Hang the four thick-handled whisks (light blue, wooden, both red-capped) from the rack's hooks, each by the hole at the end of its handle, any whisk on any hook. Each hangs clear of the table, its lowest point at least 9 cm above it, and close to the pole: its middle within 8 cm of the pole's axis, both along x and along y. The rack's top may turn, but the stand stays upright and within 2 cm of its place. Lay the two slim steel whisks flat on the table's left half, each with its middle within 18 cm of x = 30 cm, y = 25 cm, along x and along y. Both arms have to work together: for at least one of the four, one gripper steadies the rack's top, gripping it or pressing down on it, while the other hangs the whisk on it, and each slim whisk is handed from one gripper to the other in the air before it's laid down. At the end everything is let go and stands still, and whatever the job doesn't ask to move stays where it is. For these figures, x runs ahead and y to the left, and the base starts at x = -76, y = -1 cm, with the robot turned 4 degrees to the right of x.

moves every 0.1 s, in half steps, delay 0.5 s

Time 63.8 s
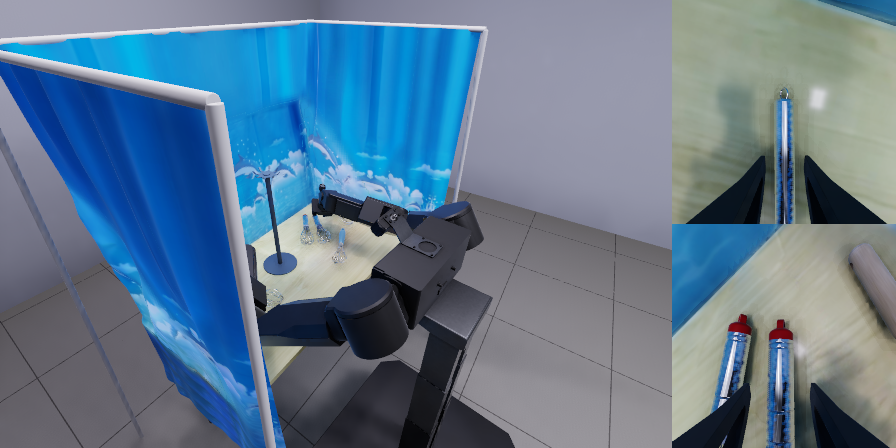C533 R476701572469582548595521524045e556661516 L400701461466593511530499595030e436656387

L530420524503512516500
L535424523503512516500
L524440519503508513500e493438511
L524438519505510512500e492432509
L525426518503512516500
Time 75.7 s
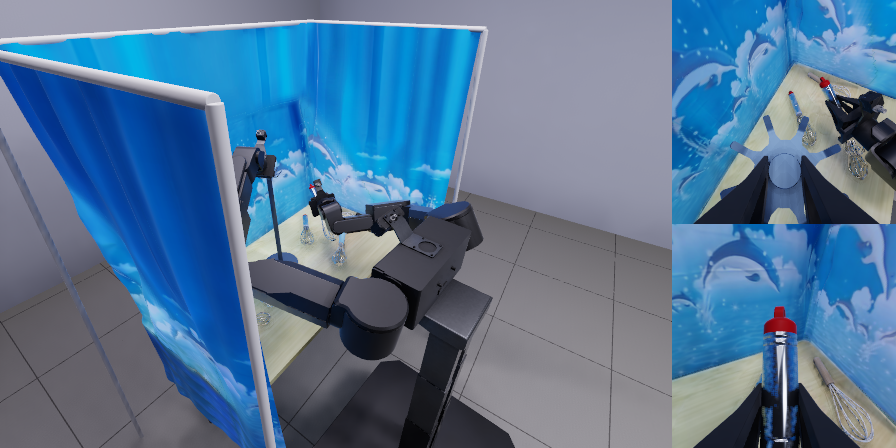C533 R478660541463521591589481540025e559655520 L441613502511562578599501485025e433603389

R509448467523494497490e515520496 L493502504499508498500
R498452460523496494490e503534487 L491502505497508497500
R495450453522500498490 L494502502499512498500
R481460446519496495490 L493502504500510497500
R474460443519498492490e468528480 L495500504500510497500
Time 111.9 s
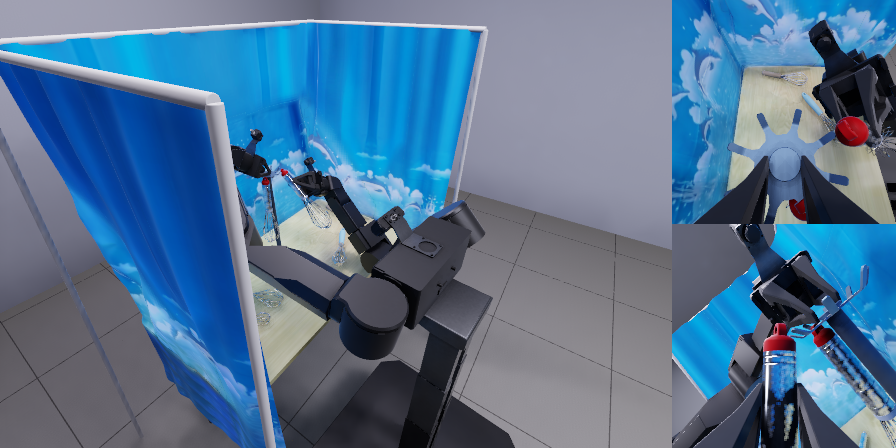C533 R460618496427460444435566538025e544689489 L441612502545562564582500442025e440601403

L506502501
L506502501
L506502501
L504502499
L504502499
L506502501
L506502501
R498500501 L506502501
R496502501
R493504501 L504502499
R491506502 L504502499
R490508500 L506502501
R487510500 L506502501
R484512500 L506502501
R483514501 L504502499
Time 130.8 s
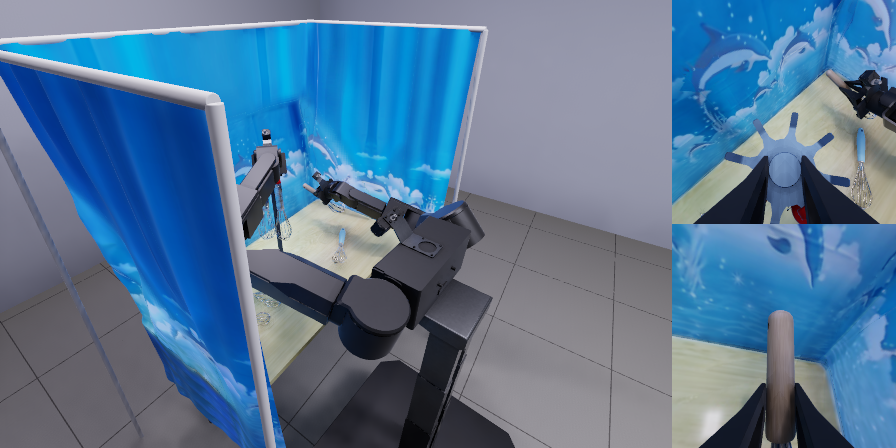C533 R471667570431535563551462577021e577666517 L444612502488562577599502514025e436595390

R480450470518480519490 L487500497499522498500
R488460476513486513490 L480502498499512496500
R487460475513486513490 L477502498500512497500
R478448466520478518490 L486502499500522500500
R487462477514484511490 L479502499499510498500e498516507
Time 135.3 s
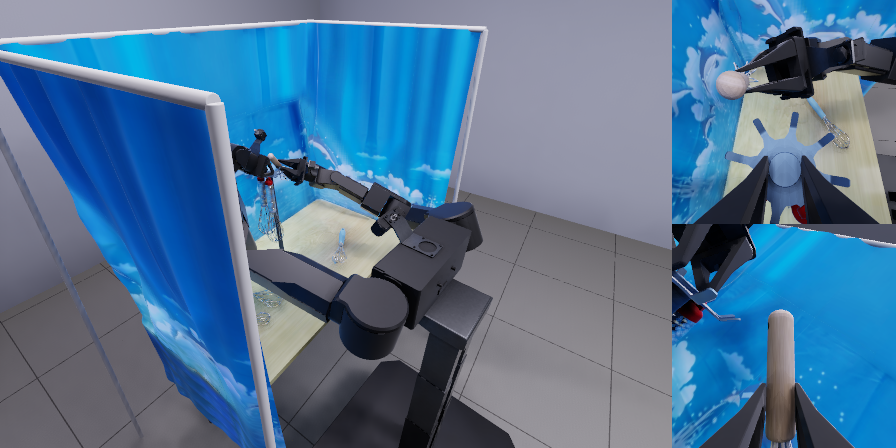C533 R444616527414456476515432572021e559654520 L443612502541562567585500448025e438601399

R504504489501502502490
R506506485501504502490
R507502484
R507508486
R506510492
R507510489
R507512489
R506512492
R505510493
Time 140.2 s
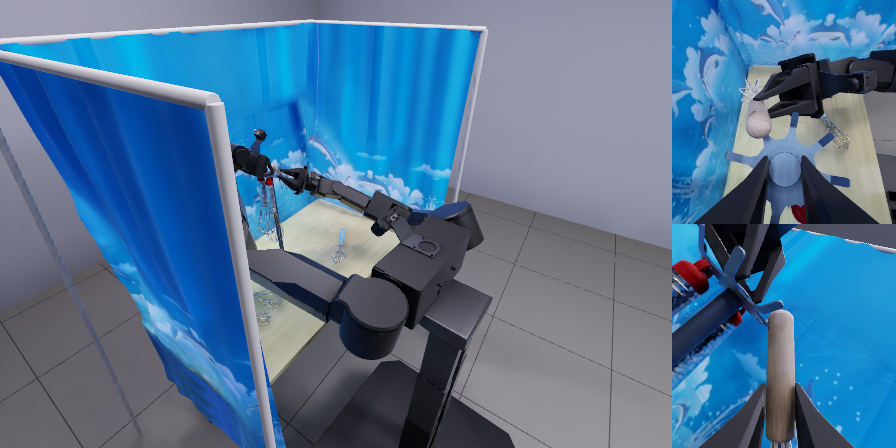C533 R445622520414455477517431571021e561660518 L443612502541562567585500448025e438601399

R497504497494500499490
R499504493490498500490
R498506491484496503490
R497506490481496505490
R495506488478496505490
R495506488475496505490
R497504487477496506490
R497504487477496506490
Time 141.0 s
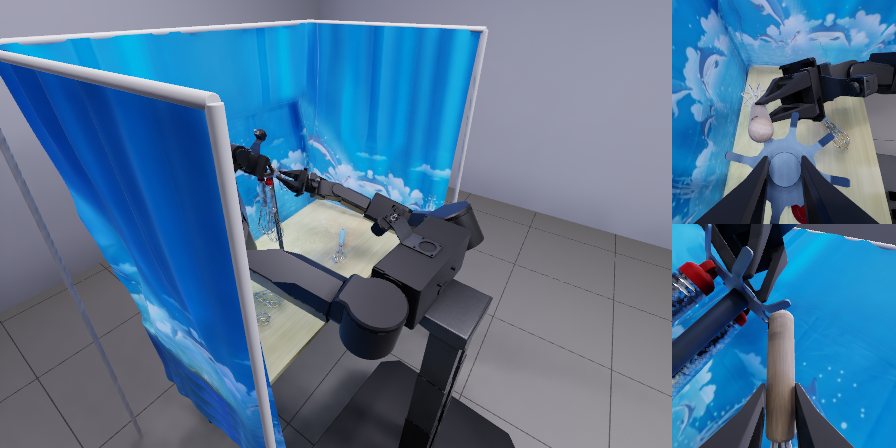C533 R445623519414454479516435574021e561663517 L443612502541562567585500448025e438601399

R496502485475496508490
R496502485474496509490
R496502485474494509490
R495502488477496506490
R496500493479498507490
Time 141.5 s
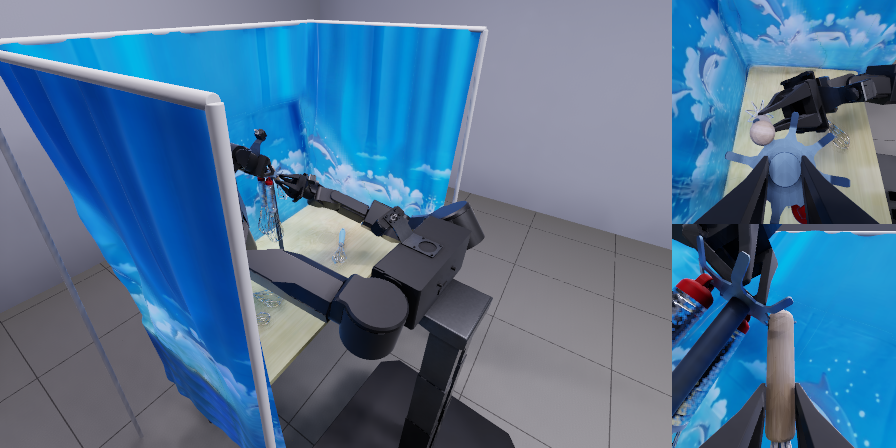C533 R444625516417447486516452586021e559669512 L443612502541562567585500448025e438601399

R499500493485498504490
R499500493490498503490
R502498499494500502490
hold
R498498501498500501520
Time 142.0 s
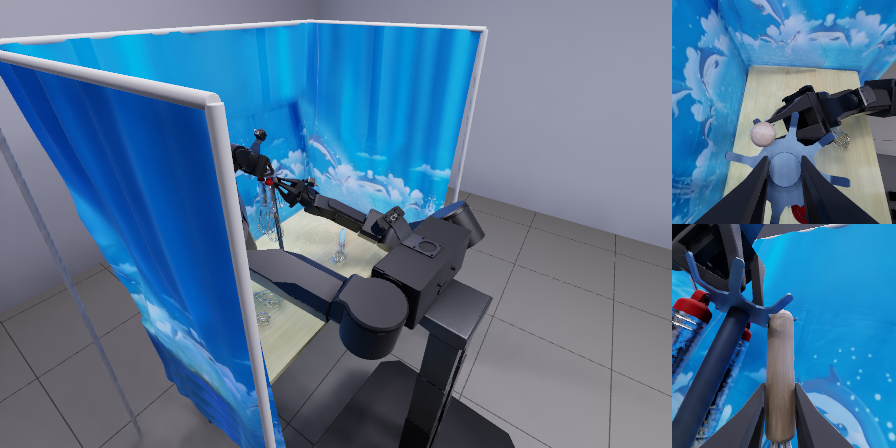C533 R443626513420440495516471594021e556675508 L443612502541562567585500448025e438601399

R498498501498498501520
R498498501497500500519
R500498503
hold
hold
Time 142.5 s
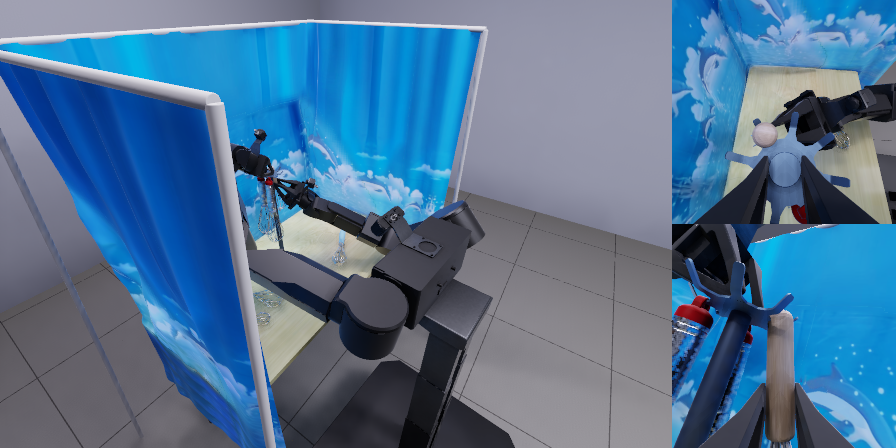C533 R443626513421439497516474595022e555677506 L443612502541562567585500448025e438601399

hold
hold
hold
hold
hold
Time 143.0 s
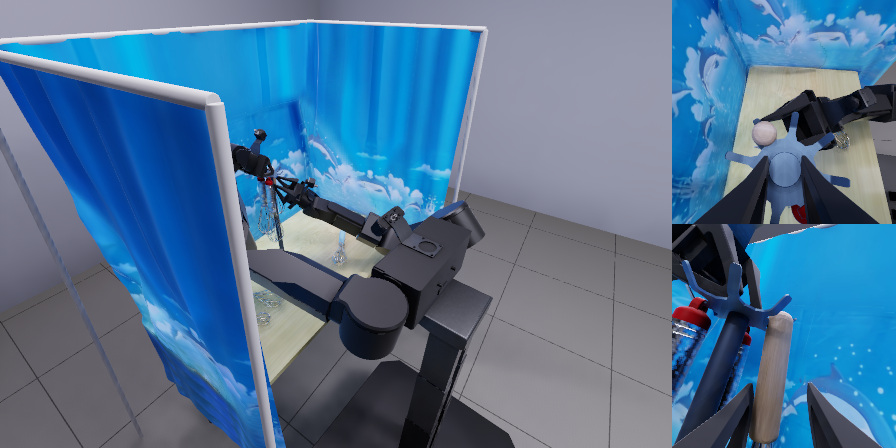C533 R443626513421438497516475595040e555678505 L443612502541562567585500448025e438601399

R506504501
R511508501
R525518502497500500500
R535526505496502498500
R543536511488508495505
R548538520482512491505
R550538516477514491500
R548536518474516490500
R547534516472516492500
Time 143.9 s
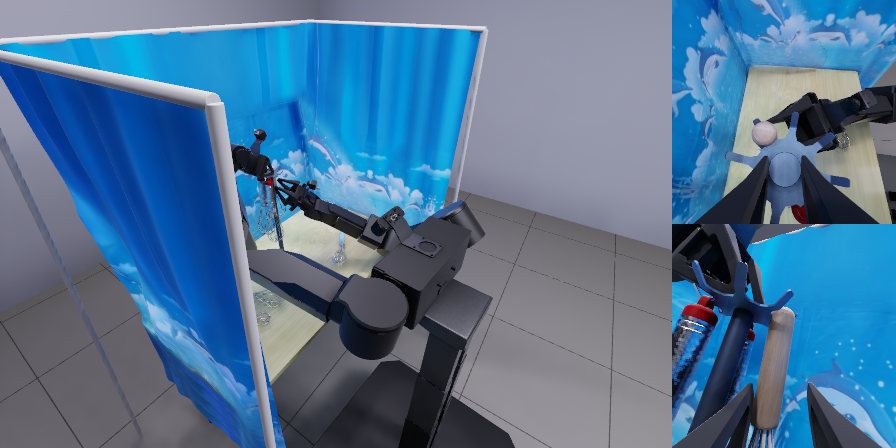C533 R446629512421438499515478596040e558681503 L443612502541562567585500448025e438601399

R543534514471516490500
R544532513471516490500
R540530508470514491500
R539530507470514491500
R540530511472516492500
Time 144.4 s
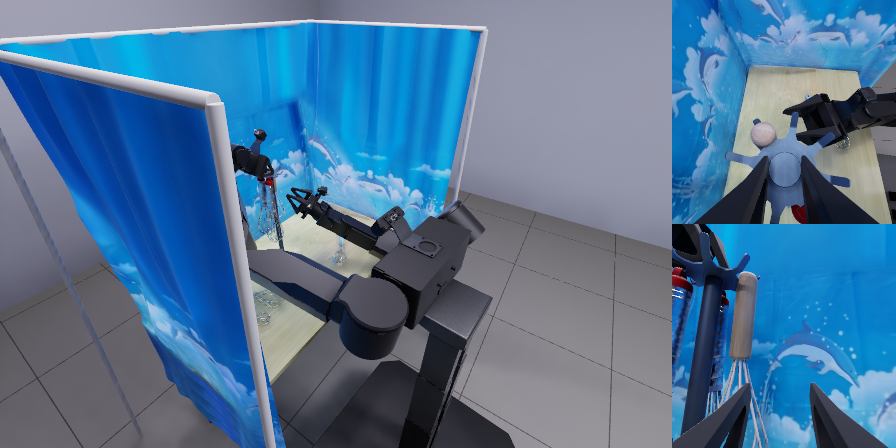C533 R456642519417450524529499596045e568691497 L443612502541562567585500448025e438601399

R540532511472516492500
R539534512470516491500
R539534512470516491500e501524460
R539532512471516490500
R538532515471518490500
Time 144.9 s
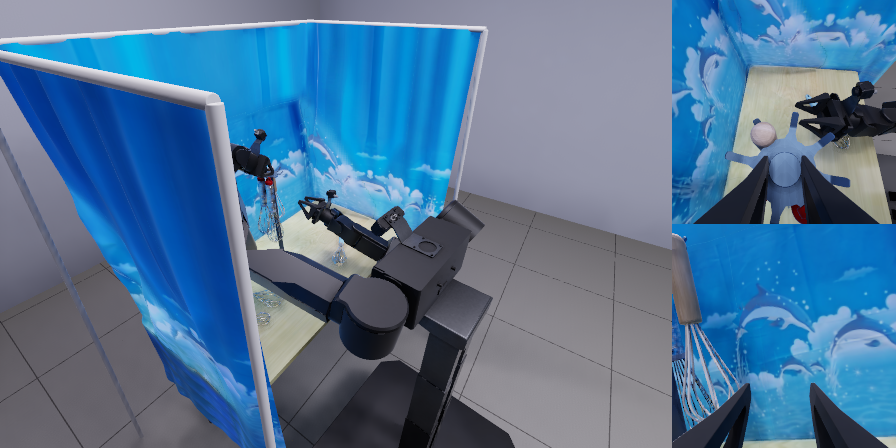C533 R467653525418470549545521587045e574698488 L443612502541562567585500448025e438601399

R538530515471516490500
R538532515471516490500
R540532517473518489500
R537534516471518490500
R537534516472516492500
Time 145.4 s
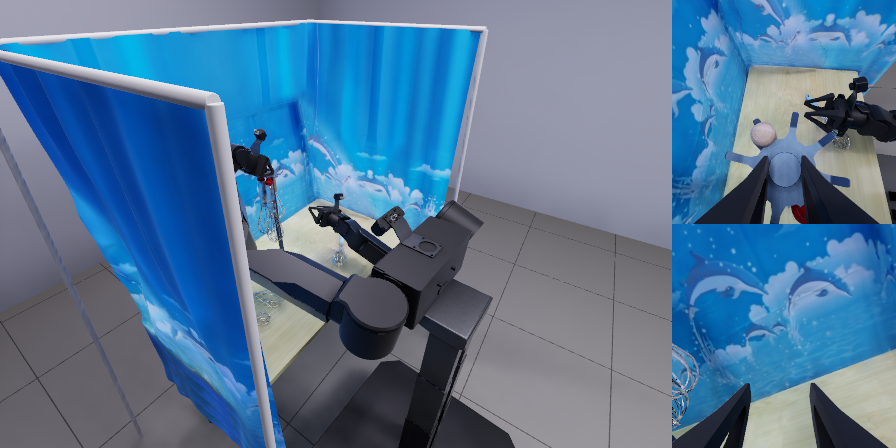C533 R476665529426497567561539569045e575703480 L443612502541562567585500448025e438601399

R536532519471516490500
R538532521473518489500
R535528523474518490500
R533530525473518489500
R535530530473518486500
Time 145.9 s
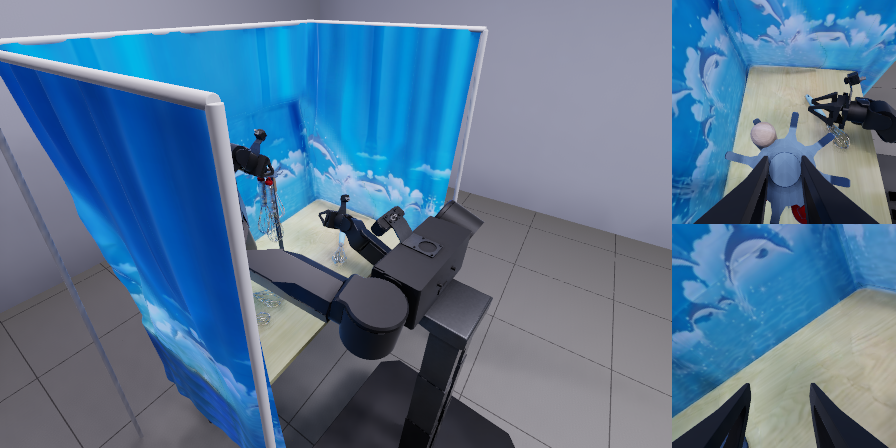C533 R486677534438526574574549546045e574705478 L443612502541562567585500448025e438601399

R535532530473518486500
R524514529488512492500e494490518
R519510526489510493500e494490515
R525518521482512491500
R522516523485512491500
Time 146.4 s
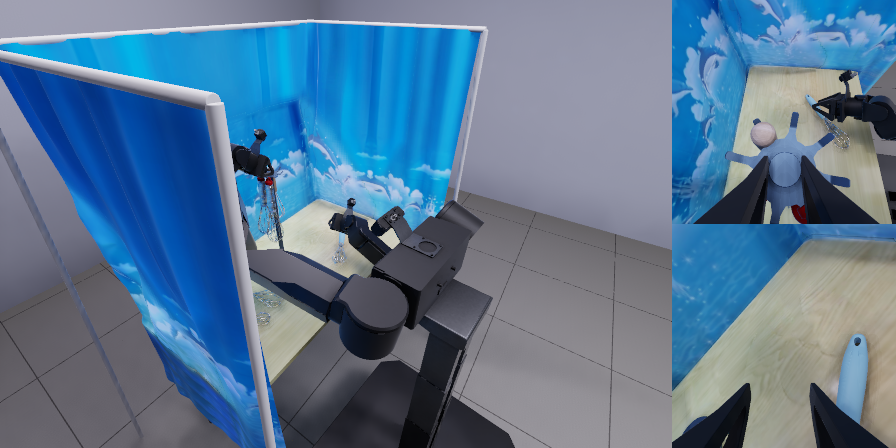C533 R496690536453554569585550519045e573704479 L443612502541562567585500448025e438601399

R516504523495508494500
R512502518495506494500
R512504518493508495500
R512500521495508494500
R511502517495506494500
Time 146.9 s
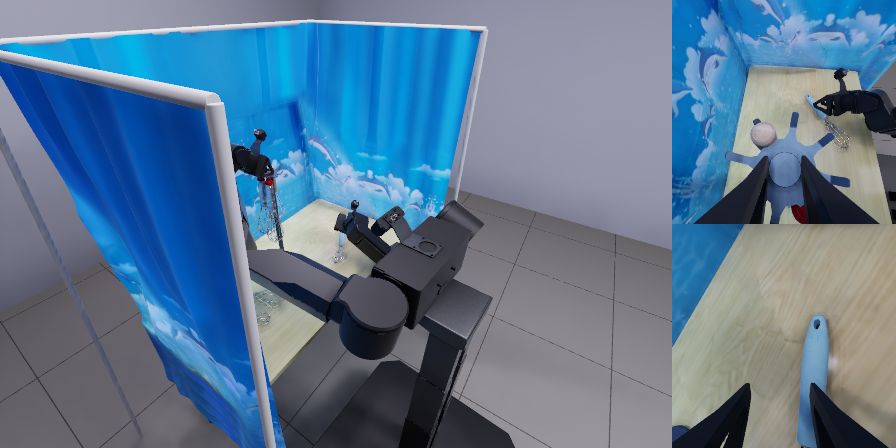C533 R502697539464569563589545502045e572702482 L443612502541562567585500448025e438601399

R510500518498504494500
R510500518496504495500
R511500517496506495500
R510494518499504496500
R504492515
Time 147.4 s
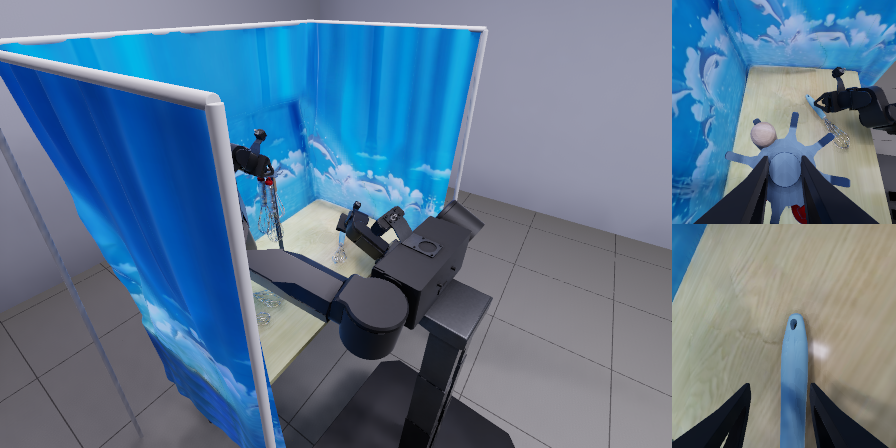C533 R505700540469575559590542494045e572701485 L443612502541562567585500448025e438601399

R500490513e495496504
R499490511e494498502
R500490510
R501492507
R500496503
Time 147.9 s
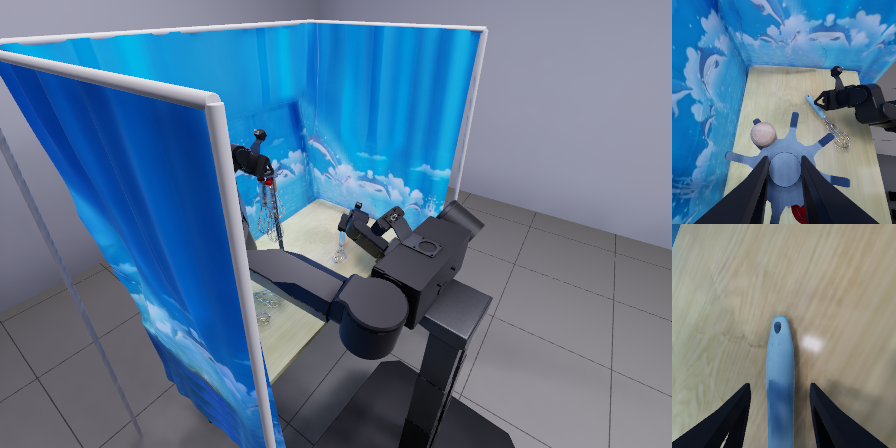C533 R507702541472578555591540490045e573700487 L443612502541562567585500448025e438601399

hold
hold
hold
hold
hold
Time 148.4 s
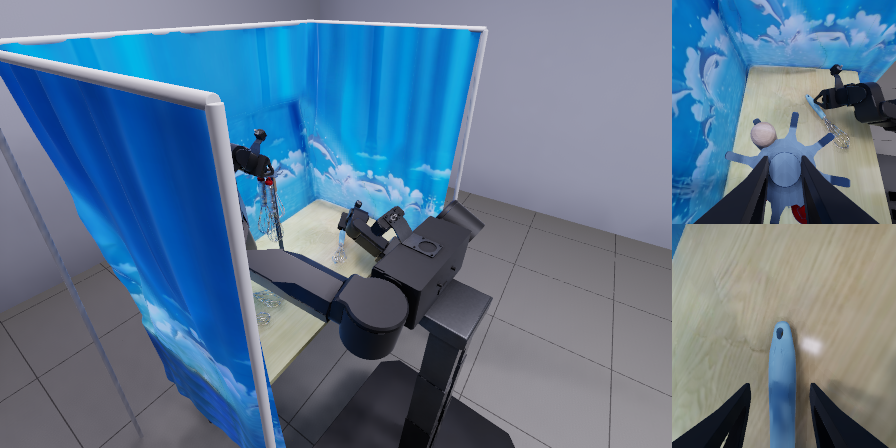C533 R507701543473578556591539490045e572699487 L443612502541562567585500448025e438601399

R498502501
R497506503
R496512501
R494516499
R492518494
R491520492
R491520492
R492520494
R492522494
R492522494
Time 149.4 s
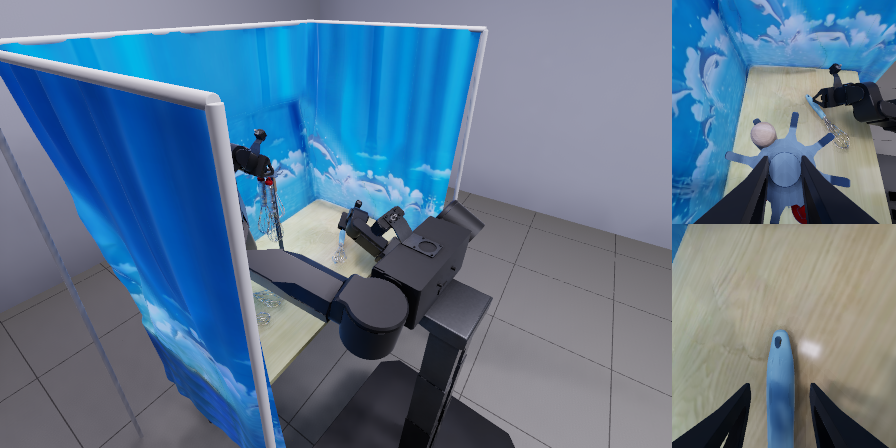C533 R507702544474577558592539490045e572699487 L443612502541562567585500448025e438601399

R492520491
R492520491
R494524492
R495522491
R498520488
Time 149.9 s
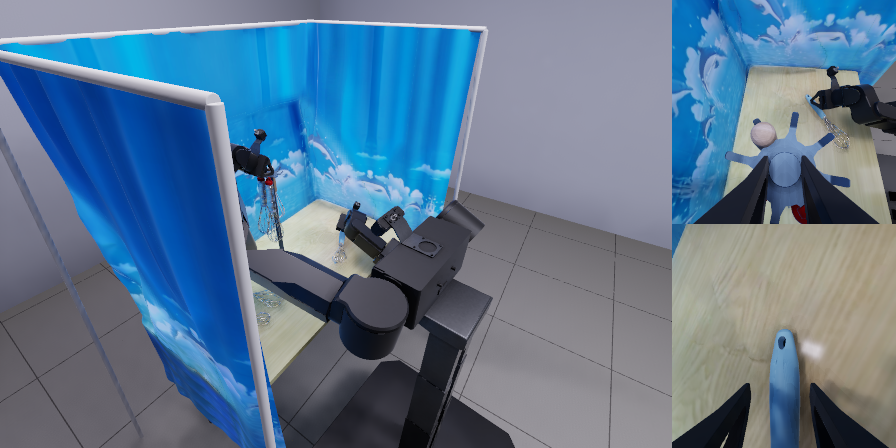C533 R505704545473577558591539490045e570700485 L443612502541562567585500448025e438601399

R500518490
R500518490
R500518490
R500516490
R500514490
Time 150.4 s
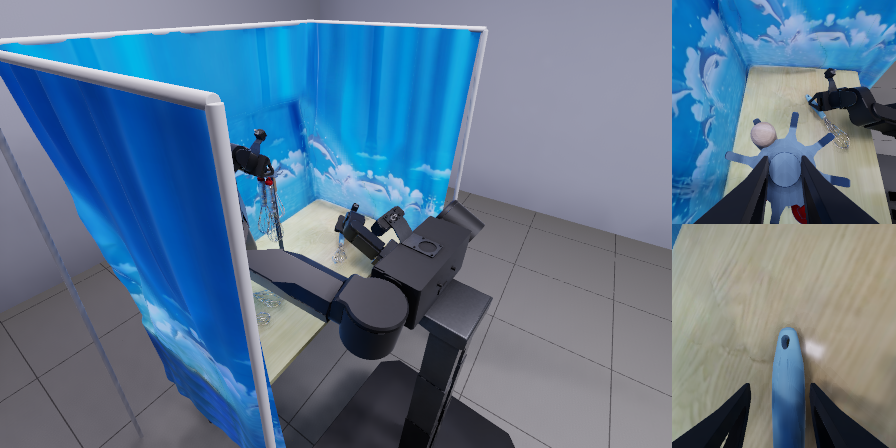C533 R504706545473576558591540490045e569701484 L443612502541562567585500448025e438601399

R500514490
R500514490
R501512492
R501506494
hold
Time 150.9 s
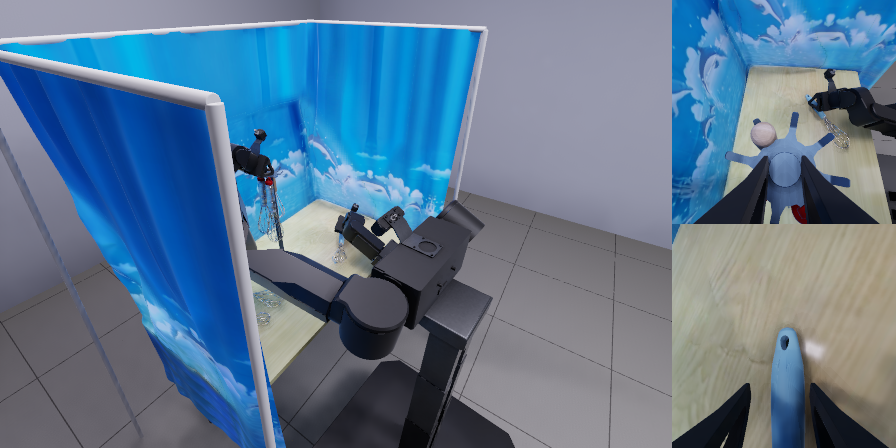C533 R504706546473576558591540490045e569701483 L443612502541562567585500448025e438601399

hold
hold
hold
R500498500500500500460
R500498500500500500460
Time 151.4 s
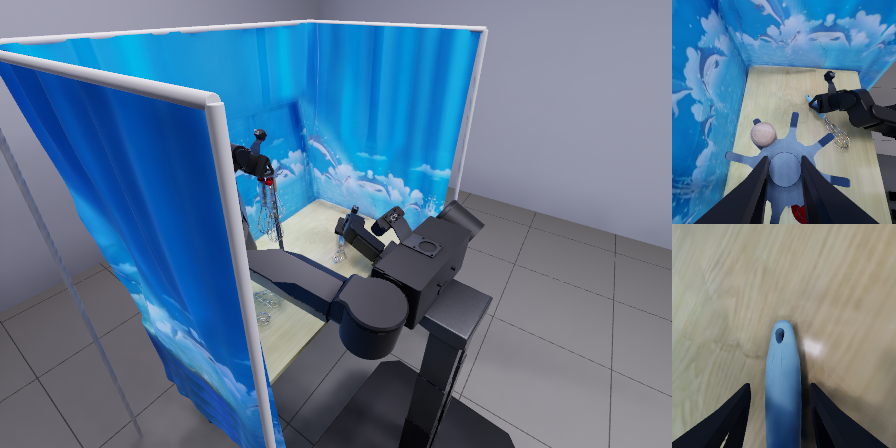C533 R504708544473577557591539490045e569702482 L443612502541562567585500448025e438601399

R500498500503500500470
R500498500503500500475
R499500498500500500475
R499500498498500501475
hold
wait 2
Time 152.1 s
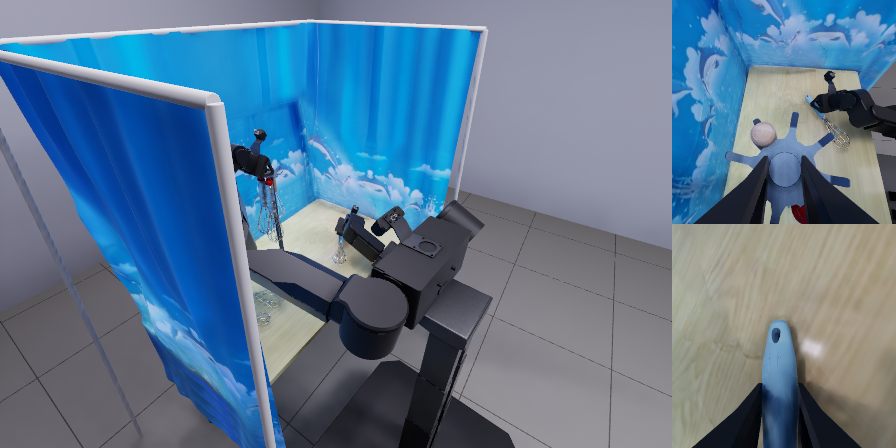C533 R504708544473577558591539490026e569702482 L443612502541562567585500448025e438601399

hold
R500490500
R500482500
R498460501503496500490
R496442501506494501490
R487420497512488505490
R479400494516482510490
R473398483520474515490
R469402479524470517490
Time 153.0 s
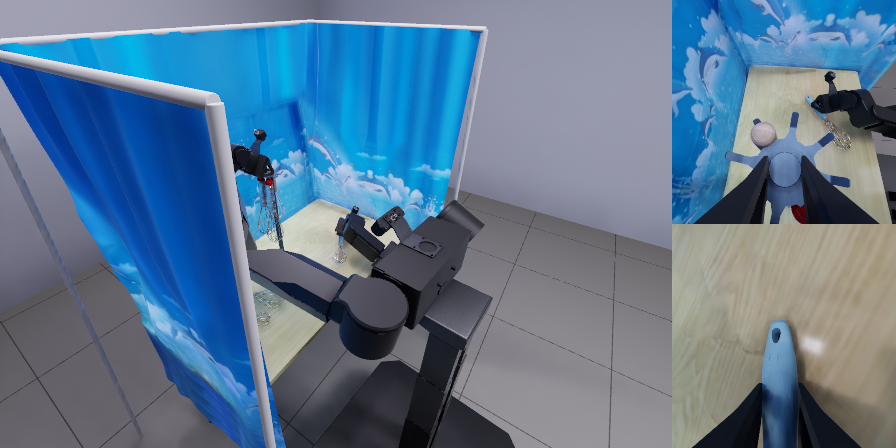C533 R504708542472579554591540489026e570701483 L443612502541562567585500448025e438601399

R469406471524468519490
R471408467524468519490e517484524
R476410468522470518490e518480529
R476410471525468515490
R472408469524468519490
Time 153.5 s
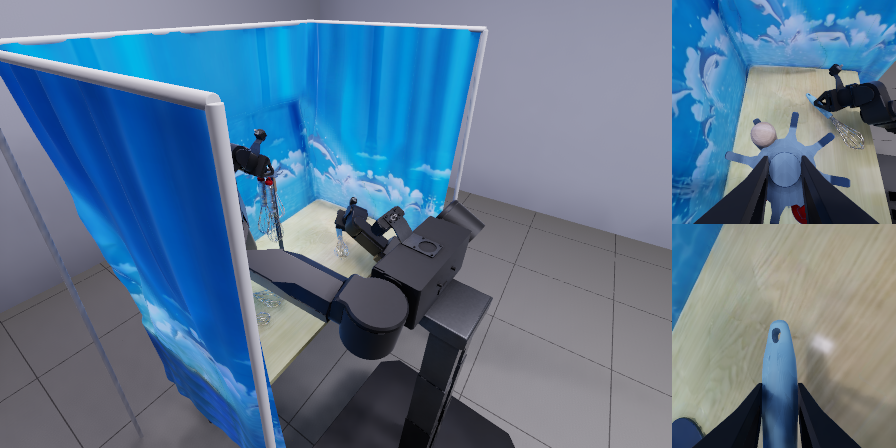C533 R498691537456572554588547508026e571699488 L443612502541562567585500448025e438601399

R476406471522470521490
R483402476521472519490e505474532
R482400478524474519490e503470539
R482400478525472518490
R479410468522470518490
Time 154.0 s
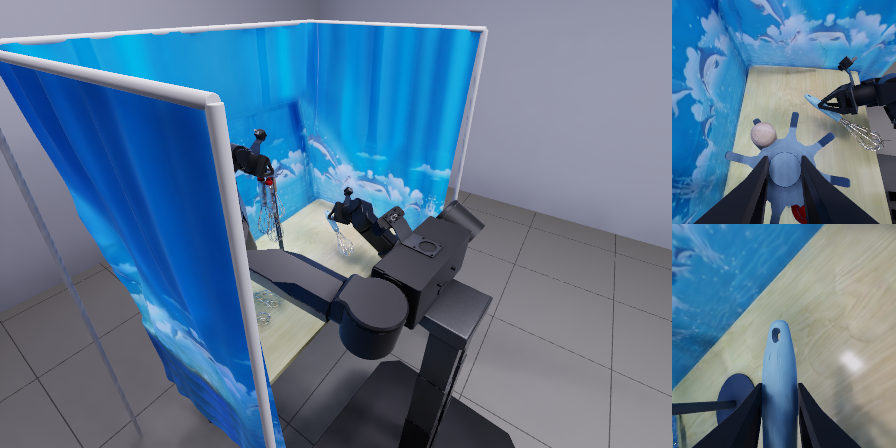C533 R489674527431555546572556541026e574697491 L443612502541562567585500448025e438601399

R483408476521474519490
R481408477521472519490
R478410477521472519490
R478416479520474518490
R474422478520474518490
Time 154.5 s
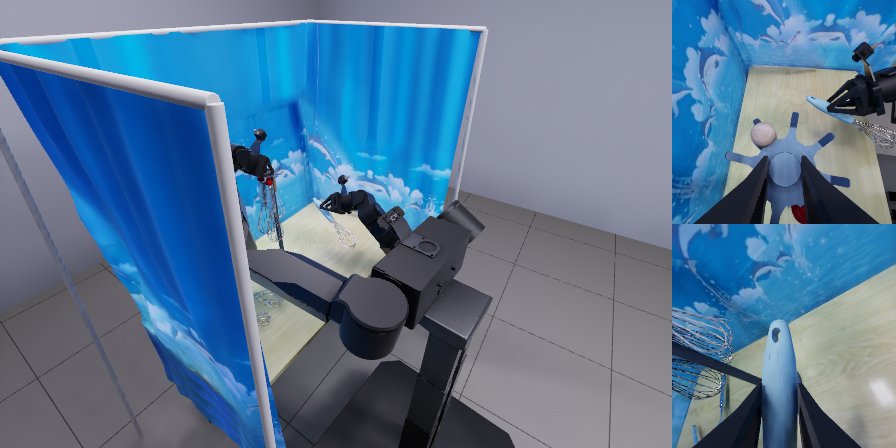C533 R482654518412537530547557567026e573693495 L443612502541562567585500448025e438601399

R471424480518474519490
R468426480517474517490
R468428480516474516490
R468434480514476514490
R469442481513478513490
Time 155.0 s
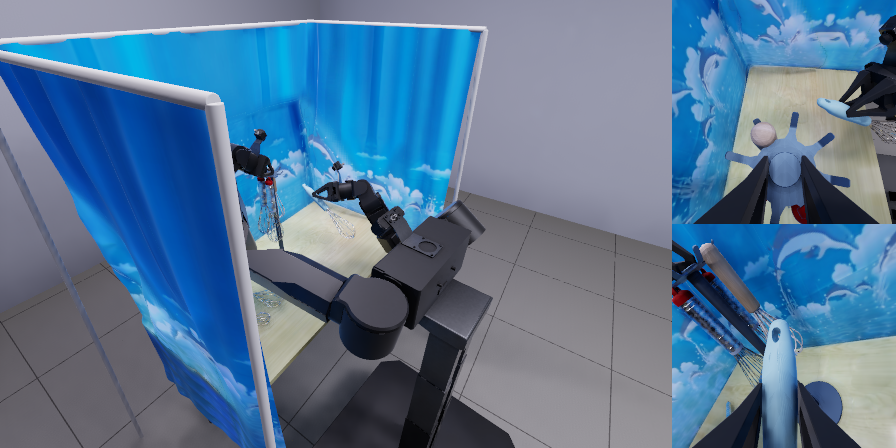C533 R477637509403520510519551584026e568689499 L443612502541562567585500448025e438601399

R477460488509484508490
R482472494505492506490
R489488496
R490492498
R493494498
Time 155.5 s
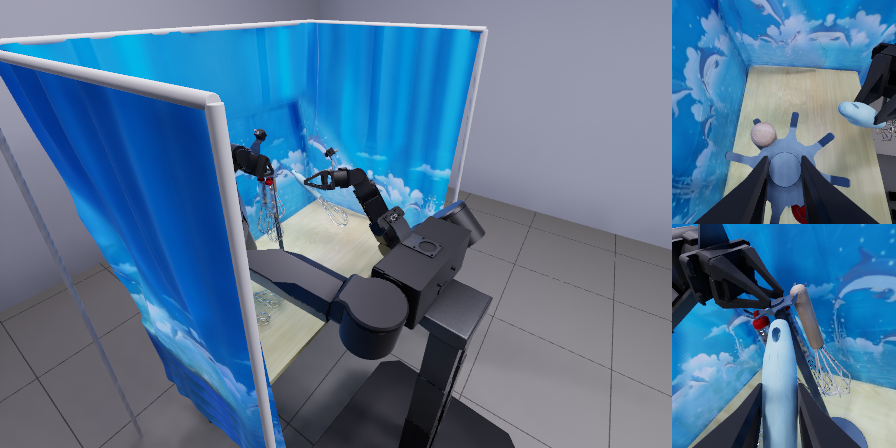C533 R469619501401505485488538592026e561683503 L443612502541562567585500448025e438601399

R495494497
R495494497
R495494497
R496494498
hold
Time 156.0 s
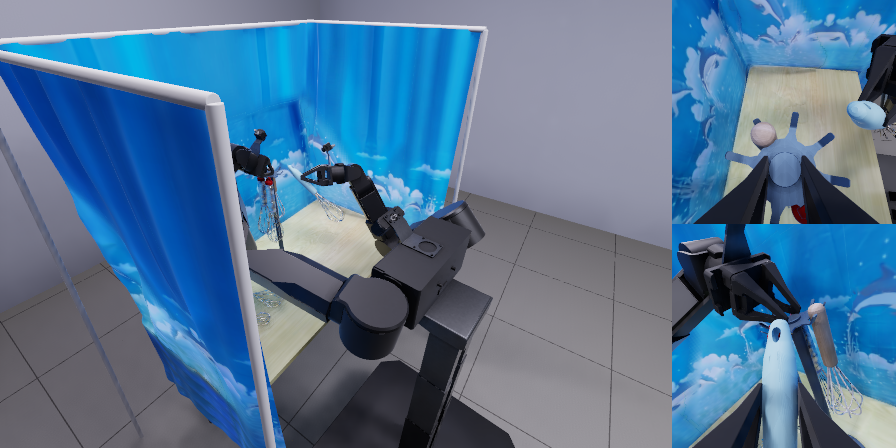C533 R468616501402502482484536592026e558680504 L443612502541562567585500448025e438601399

hold
hold
hold
R498498501
R496496501499500498490
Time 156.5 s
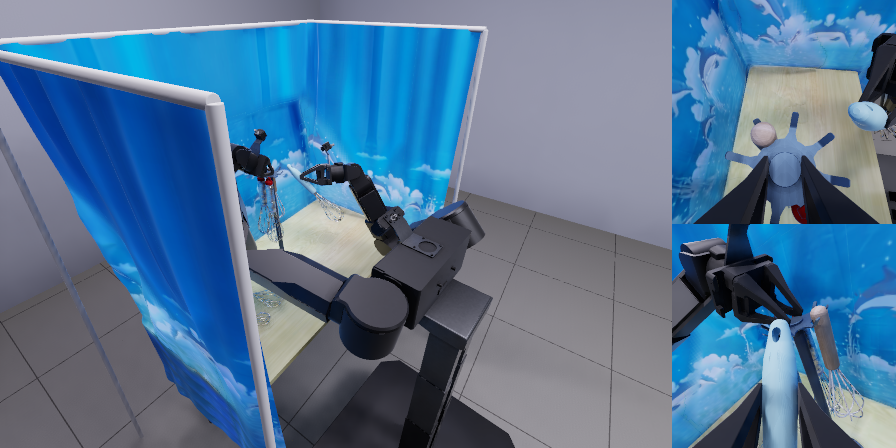C533 R467616500402503481483535592026e557679505 L443612502541562567585500448025e438601399

R490494500
R489492499500500497490
R487498497
R489502499
R490508500
R490510500
R494508502
R494508499
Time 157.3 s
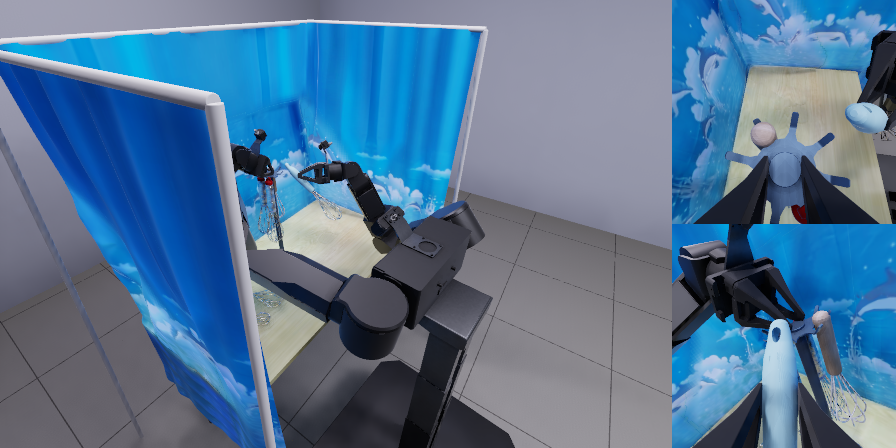C533 R465614500402503481483535592026e556678505 L443612502541562567585500448025e438601399

R497506500
R499506498
R500506500
R500506500
R500504500
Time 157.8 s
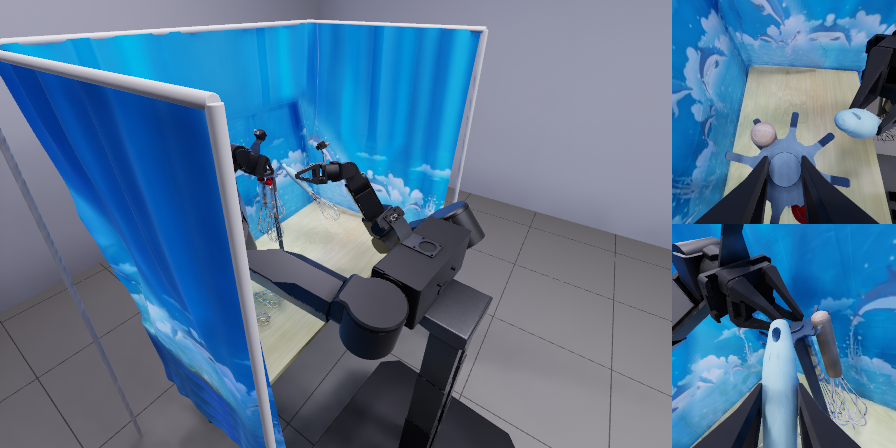C533 R463615500402504481484536592026e555678505 L443612502541562567585500448025e438601399

hold
R497506500
R494510499
R492512499
R492514499
R493516501
R493516501
R494512502
R496510501
R496510501
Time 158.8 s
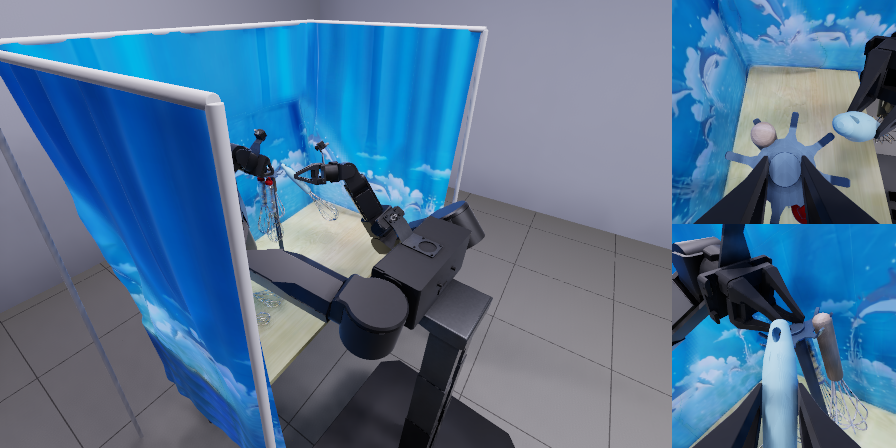C533 R462616500402503481483535592026e554678505 L443612502541562567585500448025e438601399

R496508501
R498508501
R498508501
R497508500
R498506501
R498506501
R498506501
R500504500
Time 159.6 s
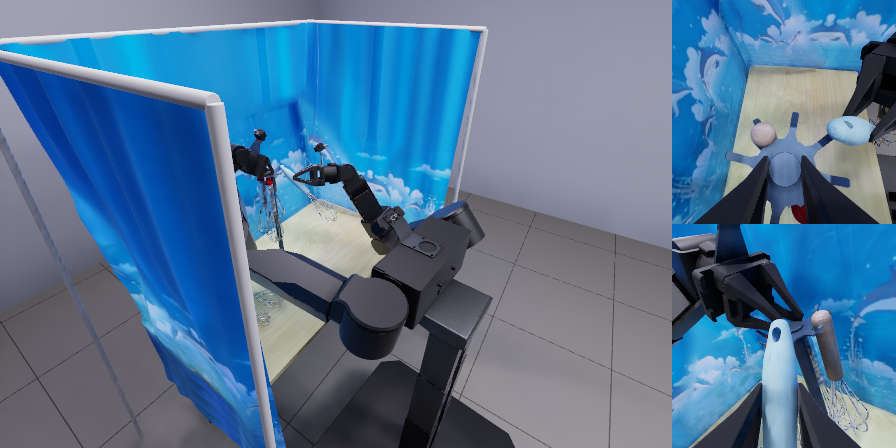C533 R462616500402503481483535592026e554679504 L443612502541562567585500448025e438601399

R503504500
R506502501
R508502501
R513492503 L503502497
R515482503
R514482501 L504502499
R511482501 L506502501
R511482501 L504502499
R513482503
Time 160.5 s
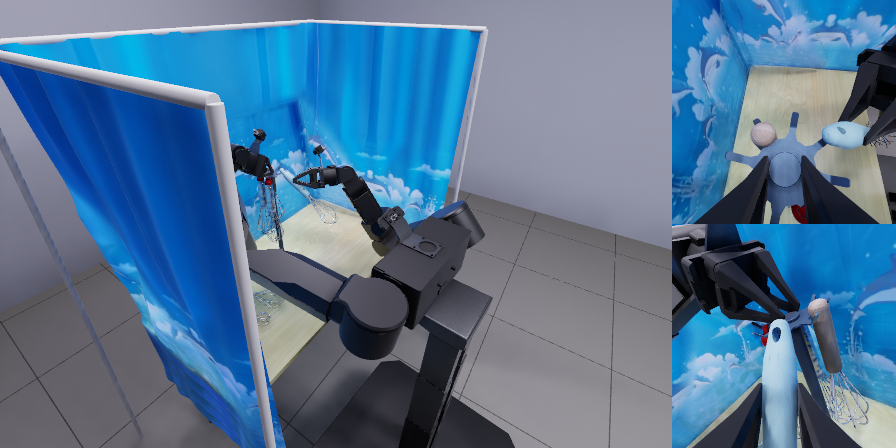C533 R461619500402505481484536592026e555680504 L442612502541562567586500448025e438601399

R510484500
R508484501 L506502501
R506488501 L506502501
R504492502 L504502499
R504496505
R503496503 L504502499
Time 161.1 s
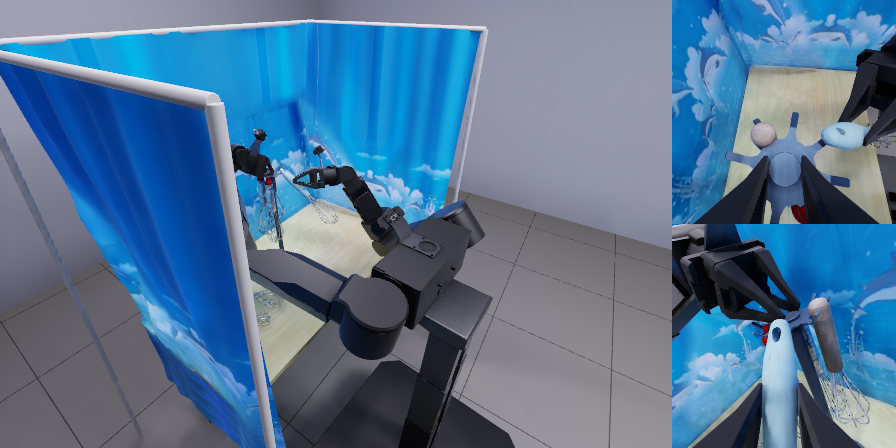C533 R461619500402505481484537592026e555680504 L443612502541562567586500448025e438601399

L504502499
L506502501
L506502501
L504502499
R498500501
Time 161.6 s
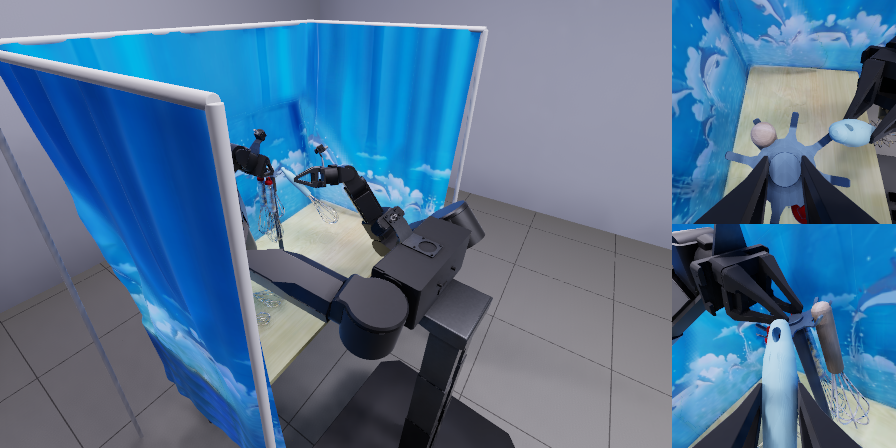C533 R462618500402504481483536592026e555680504 L443612502541562567586500448025e438601399

R497500503 L504502499
R494504502 L504502499
R491508502 L506502501
R490510500 L506502501
R487512500 L504502499
R484514500
R484516500 L504502499
R484516500 L504502499
R483518498 L506502501
R482522497 L506502501
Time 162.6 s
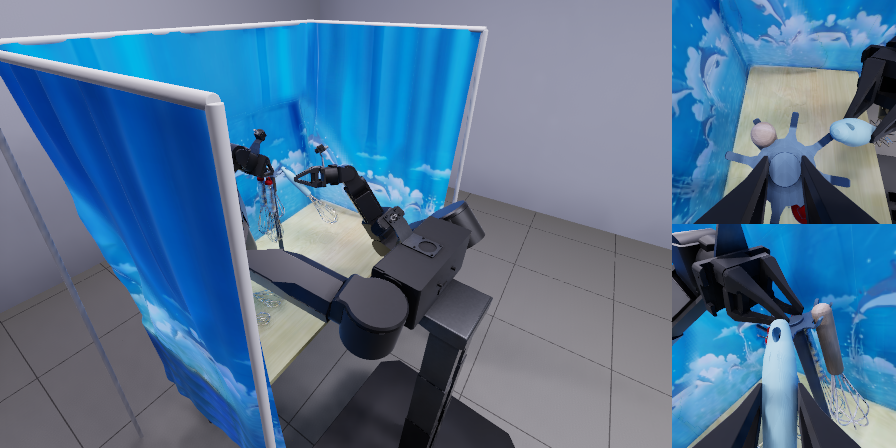C533 R462618500402503481483535592026e555680504 L443612502541562567586500448025e438601399

R485520494 L504502499
R486518493
R486518493496498495490 L504502499
R486518493496498495490 L504502499
R488516492 L504502499
